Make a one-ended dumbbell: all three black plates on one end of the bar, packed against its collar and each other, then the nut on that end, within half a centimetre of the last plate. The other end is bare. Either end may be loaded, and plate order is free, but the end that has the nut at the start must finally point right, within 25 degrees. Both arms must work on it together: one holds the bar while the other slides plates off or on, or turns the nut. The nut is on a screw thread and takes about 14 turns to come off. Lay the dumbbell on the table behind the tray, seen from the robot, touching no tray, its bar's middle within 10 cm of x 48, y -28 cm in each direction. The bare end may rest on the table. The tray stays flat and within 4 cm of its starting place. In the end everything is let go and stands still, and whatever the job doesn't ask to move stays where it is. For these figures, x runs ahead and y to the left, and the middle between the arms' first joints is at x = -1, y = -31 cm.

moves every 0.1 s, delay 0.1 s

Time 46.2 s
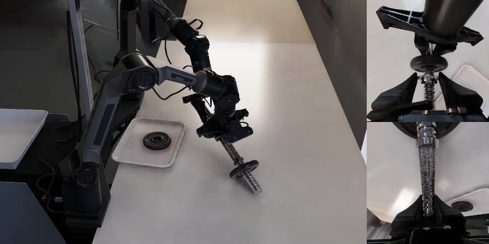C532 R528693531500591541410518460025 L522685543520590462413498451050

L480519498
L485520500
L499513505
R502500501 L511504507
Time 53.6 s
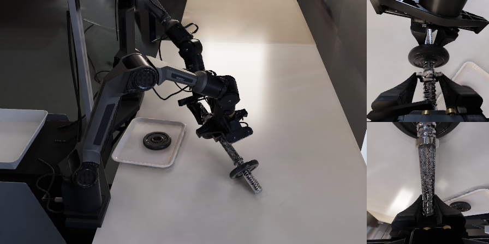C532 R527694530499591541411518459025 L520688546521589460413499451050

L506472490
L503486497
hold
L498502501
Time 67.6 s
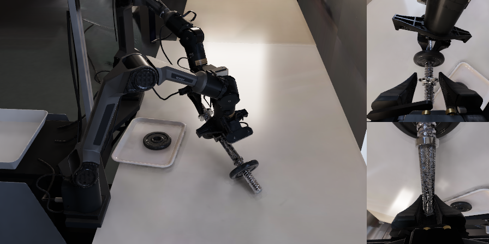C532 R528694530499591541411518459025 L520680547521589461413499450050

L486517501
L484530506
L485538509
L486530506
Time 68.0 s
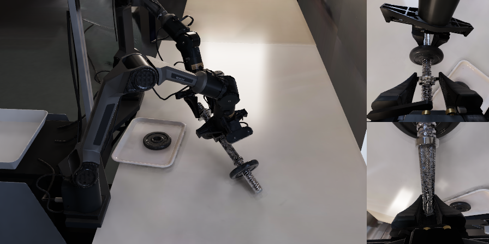C532 R527694530498591541412518457025 L517687549522589461413500451050

L500517508
R502500500 L513509511
R502500501 L519487505
L523464497
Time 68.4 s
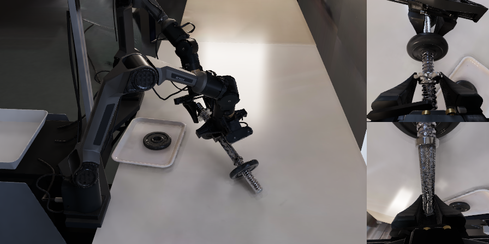C532 R527694531499591541411518459025 L518689551520590460412499452050

L507466490
L491481489
R498501499 L482509497
L479527503
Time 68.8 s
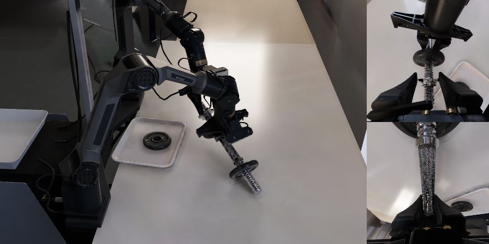C532 R528694531500591542410518460025 L518681547521589460413499452050

L482538509
L485530507
R502500500 L500517508
R503500500 L513509511
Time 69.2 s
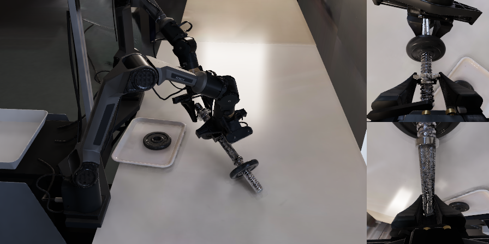C532 R527694530498591541412518456025 L515689550523589460413500451050

R503500500 L520487505
R502500500 L524464497
L507466490
L491481489
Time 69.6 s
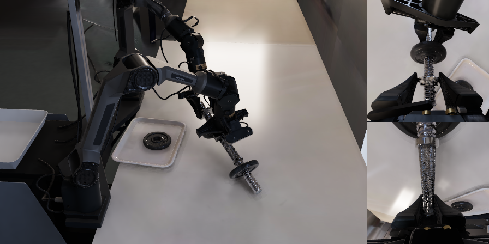C532 R528693531500591542410518460025 L521682549520589460412498452050

R498501499 L482509497
L479527503
L482539509
L485531507
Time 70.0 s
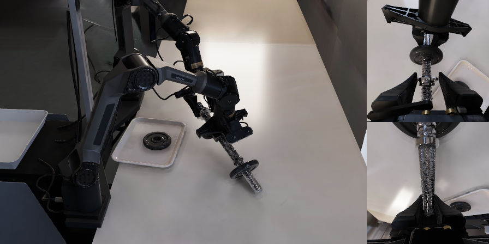C532 R527694530498591541412518457025 L516686549522589461413500451050

L500517509
R502499501 L513509512
R502499501 L519487505
L523464497
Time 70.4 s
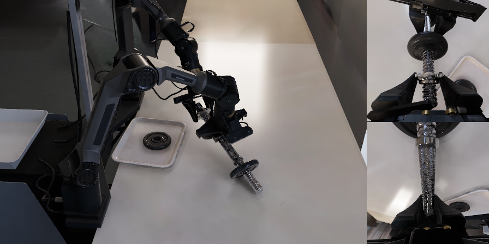C532 R527694530499591541411518459025 L518689551521589460412499452050

L507466489
L491481489
R498500500 L482509498
R498501500 L479527503
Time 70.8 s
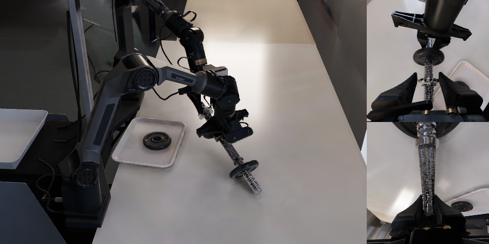C532 R528694530500591541410518460025 L518681548521589460413499452050

L482539509
L485531507
L500518509
R502499501 L513509512
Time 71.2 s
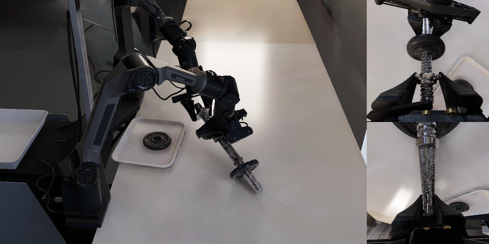C532 R527694530498591541412518456025 L515688550523589460413500451050

R502499501 L519487505
L523464496
L507466489
L490482489
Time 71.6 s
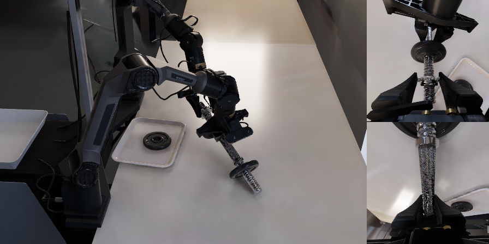C532 R528694531500591541410518460025 L520681549520589460412498452050

R498501499 L482510498
L479528504
L482539509
L485530508
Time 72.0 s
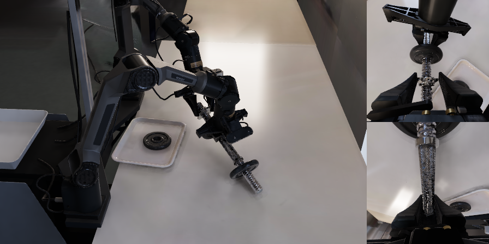C532 R527694530498591541412518457025 L516686550522589461413500451050

L499517509
R502499501 L513509511
R502499501 L520486505
L524464496
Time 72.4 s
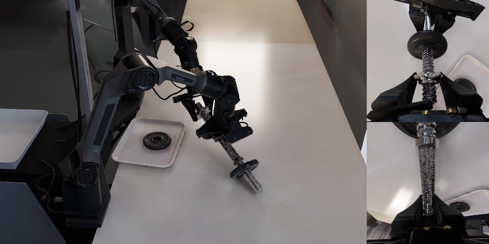C532 R527694530499591541411518459025 L517689552521589460412499452050

L507466489
L490482489
R498501499 L481510498
R498501499 L478528504
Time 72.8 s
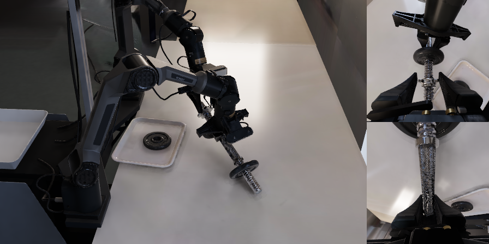C532 R528693531500591541410518460025 L517681548521589460412499452050

L482539509
L485531507
L500517509
R502499501 L513509512
